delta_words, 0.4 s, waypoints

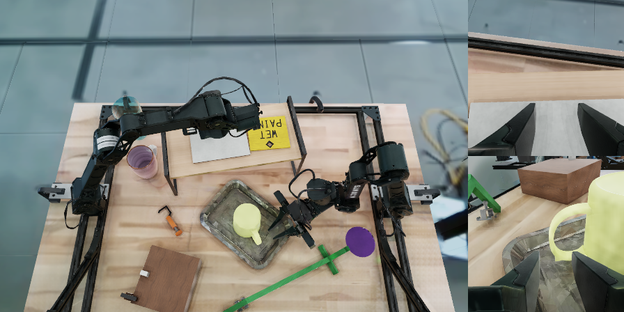R 107 1012 226, -83 27 -49, -48 10 87, 24. L -63 875 531, -10 79 61, 99 0 16, 31. Camera 1072, -1 91 43, 100 1 0

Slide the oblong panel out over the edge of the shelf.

R right 0 tipaway 0 open 1 L left 1 down 4 away 7 open 19
